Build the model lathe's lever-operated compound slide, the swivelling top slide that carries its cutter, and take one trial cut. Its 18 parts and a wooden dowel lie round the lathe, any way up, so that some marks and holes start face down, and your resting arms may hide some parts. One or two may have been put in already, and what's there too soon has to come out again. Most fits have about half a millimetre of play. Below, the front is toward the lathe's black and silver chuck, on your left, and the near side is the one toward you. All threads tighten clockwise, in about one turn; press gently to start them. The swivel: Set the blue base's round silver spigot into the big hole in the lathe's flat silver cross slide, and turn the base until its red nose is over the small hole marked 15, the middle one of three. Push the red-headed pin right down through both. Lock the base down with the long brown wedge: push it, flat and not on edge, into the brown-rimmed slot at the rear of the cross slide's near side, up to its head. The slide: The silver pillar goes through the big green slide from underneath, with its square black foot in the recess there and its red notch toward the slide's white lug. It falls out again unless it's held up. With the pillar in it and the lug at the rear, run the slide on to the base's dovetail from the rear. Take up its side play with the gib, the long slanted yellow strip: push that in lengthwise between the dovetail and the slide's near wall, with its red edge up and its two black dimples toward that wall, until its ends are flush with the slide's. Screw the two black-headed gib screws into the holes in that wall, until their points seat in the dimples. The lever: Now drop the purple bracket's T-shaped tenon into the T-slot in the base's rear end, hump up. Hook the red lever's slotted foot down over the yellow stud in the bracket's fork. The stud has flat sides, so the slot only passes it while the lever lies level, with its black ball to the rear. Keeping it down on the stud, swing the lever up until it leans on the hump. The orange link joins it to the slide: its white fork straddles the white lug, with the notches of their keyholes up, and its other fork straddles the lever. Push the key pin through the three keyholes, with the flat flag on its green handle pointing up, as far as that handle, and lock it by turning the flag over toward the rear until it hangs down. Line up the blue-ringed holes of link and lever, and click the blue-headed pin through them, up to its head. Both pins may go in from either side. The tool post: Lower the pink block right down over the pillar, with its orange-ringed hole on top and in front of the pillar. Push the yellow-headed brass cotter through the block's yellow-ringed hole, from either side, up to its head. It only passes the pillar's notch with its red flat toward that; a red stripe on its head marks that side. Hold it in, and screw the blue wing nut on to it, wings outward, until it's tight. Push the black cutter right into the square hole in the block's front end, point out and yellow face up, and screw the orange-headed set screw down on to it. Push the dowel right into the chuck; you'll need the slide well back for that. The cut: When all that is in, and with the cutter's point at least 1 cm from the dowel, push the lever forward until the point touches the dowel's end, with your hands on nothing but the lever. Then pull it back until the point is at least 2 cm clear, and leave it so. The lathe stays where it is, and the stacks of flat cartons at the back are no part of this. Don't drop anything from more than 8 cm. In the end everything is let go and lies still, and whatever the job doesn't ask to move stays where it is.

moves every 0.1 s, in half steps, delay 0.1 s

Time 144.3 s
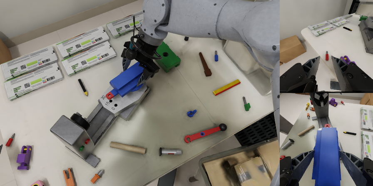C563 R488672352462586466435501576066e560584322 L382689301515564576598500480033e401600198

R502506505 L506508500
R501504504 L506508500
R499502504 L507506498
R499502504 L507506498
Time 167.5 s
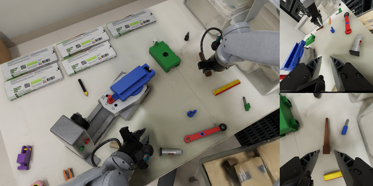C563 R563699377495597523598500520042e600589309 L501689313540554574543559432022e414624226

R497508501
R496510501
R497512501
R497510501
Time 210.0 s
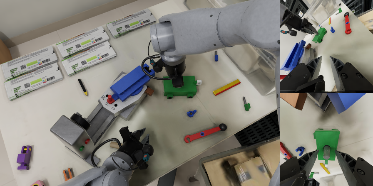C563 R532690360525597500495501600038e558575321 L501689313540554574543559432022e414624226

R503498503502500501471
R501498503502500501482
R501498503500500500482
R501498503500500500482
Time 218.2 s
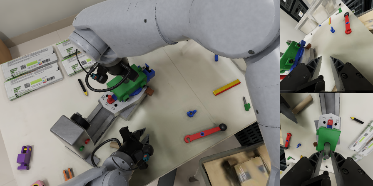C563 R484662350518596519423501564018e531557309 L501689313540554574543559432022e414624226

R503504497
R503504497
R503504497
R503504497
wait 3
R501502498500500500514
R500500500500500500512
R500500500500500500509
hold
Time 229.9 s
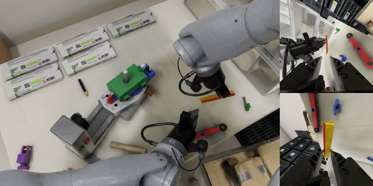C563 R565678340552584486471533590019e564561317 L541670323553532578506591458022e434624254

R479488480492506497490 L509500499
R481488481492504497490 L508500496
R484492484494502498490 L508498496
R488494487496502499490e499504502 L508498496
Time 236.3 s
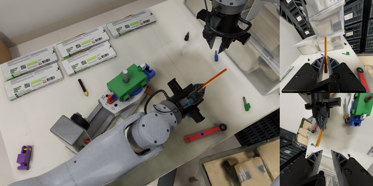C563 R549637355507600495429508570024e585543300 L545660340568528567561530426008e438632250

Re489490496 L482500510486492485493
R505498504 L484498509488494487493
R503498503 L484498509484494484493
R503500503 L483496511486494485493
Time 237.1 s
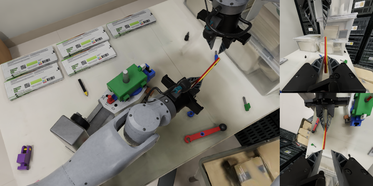C563 R549637355507600495430509570024e584542299 L543656343570524567569502427008e439636247

Re491492497 L487498508489496488493
Re491492497 L489500507493496491493
L492504504
L493506502
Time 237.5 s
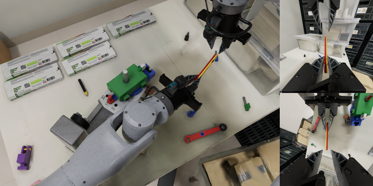C563 R549637355507600495430509571024e583541299 L542655344571523567570493429008e440636247

L494504500
L494504500
L496504501
L495502502
L493504502
L493504502
L493502502
L493502502
L494504500
L496504501
L496504501
R503516499 L493504502
R504526499 L493504502
R508530496 L494504500
R506528496501500498500 L494504500
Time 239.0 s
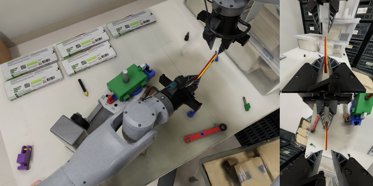C563 R549639356507600496430507571024e583542300 L542656344571523567570493429008e440637246

R506524496 L496504501
R504518495 L495504502
R503516497 L493504502
R503516497 L494504500
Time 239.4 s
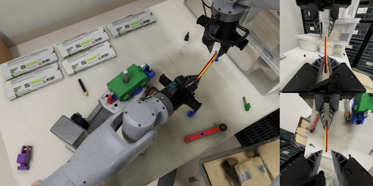C563 R550643356507600497430507571024e583543301 L542656344570523567570493429008e440637246

R504516495 L496502501
R504516495 L496502501
R504514495 L494504500
R503508497498500499476 L494504500
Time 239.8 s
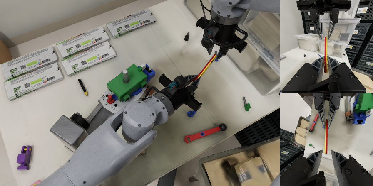C563 R550645356507600497430507571024e583543301 L542656344570523567570493429008e440637246

R501506496500500500476 L496502501
R501504496500500500490 L496502501
R501502498500500500493 L496502501
R501502498498500499493 L496502501
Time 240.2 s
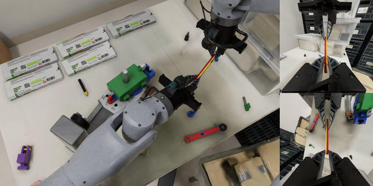C563 R550646356507600497430507571008e583544301 L541656344570523567570493429008e440637246

R501502498498500499493 L496502501
L496502501
L496502501
L496502501
L496502501
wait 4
L498500499500500500514
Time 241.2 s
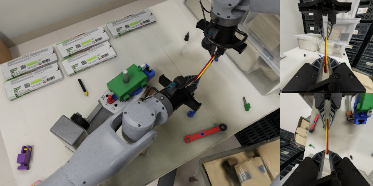C563 R550646355507600496430508571008e583544302 L541656344570523567570493429008e440637246

L500500500500500500512
L500500500498500499509
hold
L488498485
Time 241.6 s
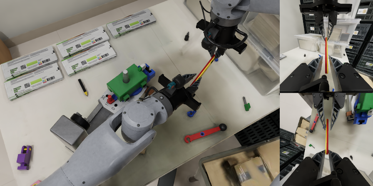C563 R550646355507600496430508571008e583544302 L541655344570523567570492429018e439637246

L474494472
L465494467
L465494467
R485518514503498516493 L457506483501488509500
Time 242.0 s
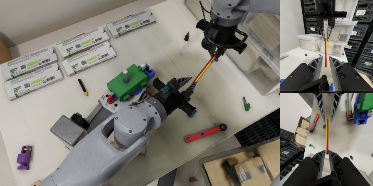C563 R550646355507600496430508571008e583544302 L536653339571522567570492429018e434637242

R470536526506496532493 L449520501500474517500
R467544529506496536493 L461534503500470519500
R467544529505496535493 L472544501502472518500
R464544530504496537493 L485556495500474517500
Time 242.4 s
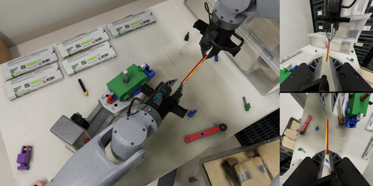C563 R545653360487599500427490568008e588550303 L525657340553528580583502444018e432638237

R466544531505498535493 L492558493499472516500
R469544529505498535493 L502552494501474515500
R467544529505496535493 L504554495501474515500e545524505
R469546529505496535493 L503556497500472517500e550524509
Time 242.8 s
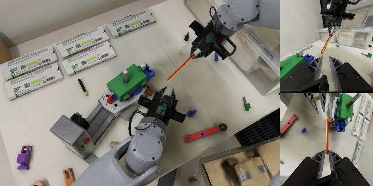C563 R537661367461592504431468564008e592560307 L519669341530532590592514464018e438643235

R469548527505498535493 L506552496500474517500
R472548524503498533493 L508550496501476515500
R476542521503498527493 L508544496500478513500
R481534517502498520493 L510534497499484508500
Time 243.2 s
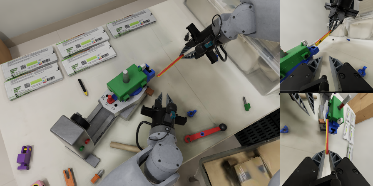C563 R529668373439579506440448561008e592571311 L516679341506534594595526485018e448648235

R482526510502498513493 L513514498501494504500
R482520509501498509493e492530510 L515502499
R482514504499498508493e495526507 L515494499
R485512505500500506493 L513494498
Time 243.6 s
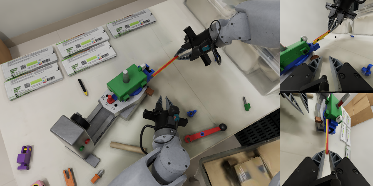C563 R526673375431572506444442559008e590577314 L516683341500534594595529490018e452650235

R488512504501500504493 L513496498
R486506504502500505493 L513496498
R489504502502500505493 L513496498
R490504503 L513496498
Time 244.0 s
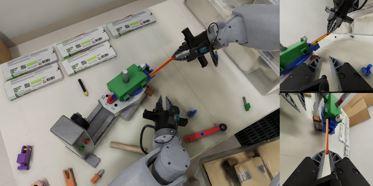C563 R524675376429570507446440559008e588580315 L516683341500534594595529490018e452650235

R490506505501498504493 L513496498
R488504504 L511496500
R493504502e503512499 L506498500
R495498502e507508498
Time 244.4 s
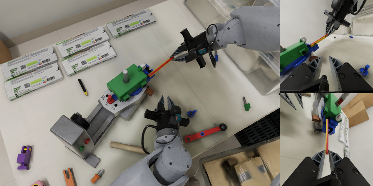C563 R522676376427569506447438558008e587582316 L517682341501533594595528489018e453650236

hold
hold
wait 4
R493504502499500502493
R486506504
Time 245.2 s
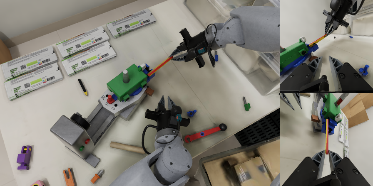C563 R522676377427568506447438558008e588583316 L518682341501533594595528489018e453650236

R485506501
R485504499
R489504496
R488504492
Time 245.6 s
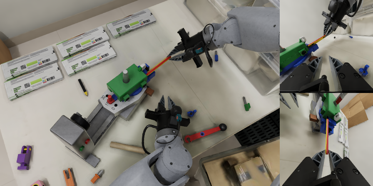C563 R520677378427568506448438558008e586584316 L518682341501533594595528489018e453650236

R487502489e508508496
R486500487e510508495
R491500490
R493500491
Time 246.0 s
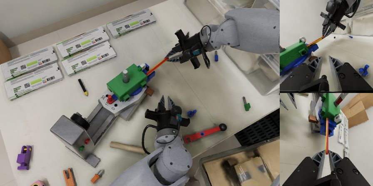C563 R518677376427568506448438558008e587585316 L518682341501534594595528489018e453650236

R491498490
R488498487
R489500488
R491500490
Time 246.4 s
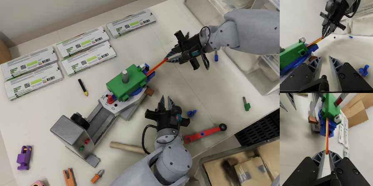C563 R517677375427568507448438558008e588584316 L518682341501534594595528489018e453650236

R494500492
R494500494
R494500494
R496500494
R496500494
R494500494
R494500494
R496500494
R496500494
R494500494
R494500494
R496500494
R503498499
R510496501500500500493
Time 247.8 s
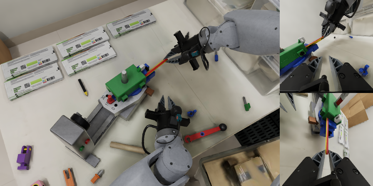C563 R517677375427568507448438558008e589584315 L518682341501534594595528489018e453650236

R515496505503502499493
R518496508503504497493
R509498505
R500500500
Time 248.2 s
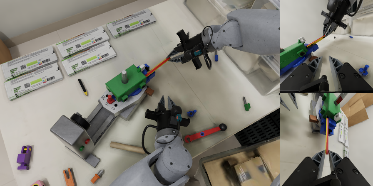C563 R519676376428568509448438558008e590584315 L518682341501534594595528489018e453650236

R494502498
R490504499
R487502495
R488502492
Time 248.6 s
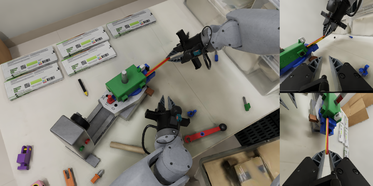C563 R519677376428569509448438558008e589584315 L518682341501534594595528489018e453650236

R487500489
R486500487
R491500490
R494498492e508504496
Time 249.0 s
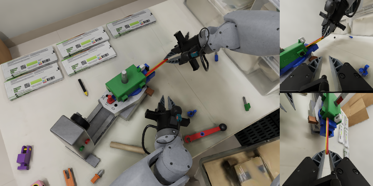C563 R517677375428569509448438559008e590583315 L518682341501534594595528489018e453650236

R491498488e510504497
R489498488
R489498490
R492498493
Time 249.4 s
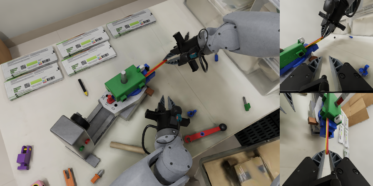C563 R516677374428569510448438559008e591584314 L518682341501534594595528489018e453650236

R494498494
R494498494
R494498494
R494498494
R495498496
R495498496
R495500496
R495500496
R495498496
R495498496
R495498496
R495500496
R495500496
R497498497
R497498497
R505498498500502500493
R515498501500504500493
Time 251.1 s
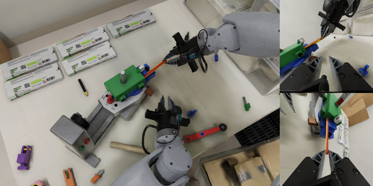C563 R516677374428569510448438559008e591583314 L518682341501534594595528489018e453650236

R522498503500506500493
R529498508502508501492
R519500507503506499492
R509502505
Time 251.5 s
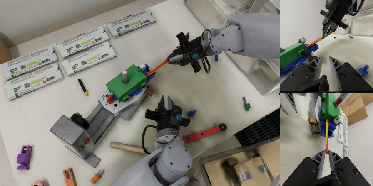C563 R519676374428568512450437560008e594583313 L518682341501534594595528489018e453650236

R497504503
R492504504
R492504499
R493504495
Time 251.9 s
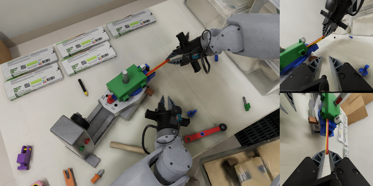C563 R518676374429569513450437560008e594583313 L518682341501534594595528489018e453650236

R492502493
R491500490
R496500494
R498500495
